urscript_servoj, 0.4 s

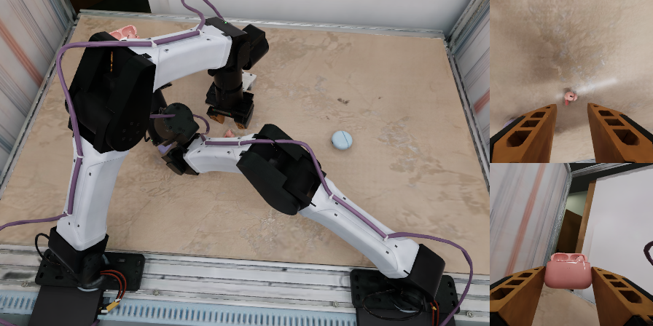R joints 62 163 123 75 27 -32, 385 262 223, 74 43 51, 39 -90 19, 60. L joints -34 127 102 -65 2 -19, 351 59 52, 0 -2 -100, -28 -96 2, 36. Camera -125 8 716, 48 1 -87, 6 -100 2
servoj([1.0879, 2.8417, 2.1418, 1.3168, 0.4757, -0.5527]) # right
rq_move(89) # right
servoj([-0.5976, 2.2099, 1.7835, -1.1301, 0.0302, -0.3359]) # left
rq_move(156) # left

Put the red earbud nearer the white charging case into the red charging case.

rq_move(100) # right
servoj([-0.5968, 2.2229, 1.7778, -1.1368, 0.0378, -0.3170]) # left
rq_move(153) # left
